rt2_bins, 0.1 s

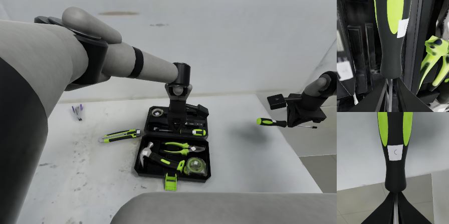R 434 -349 111, 0 1 -100, 99 -13 0, 4. L 462 37 39, -27 2 -96, -96 9 27, 13. Base. Camera 62 60 543, 70 1 -71, 1 -100 -1

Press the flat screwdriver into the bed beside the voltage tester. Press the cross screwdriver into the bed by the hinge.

0 128 128 128 128 128 128 255 127 124 138 128 127 125 201 128 128 128
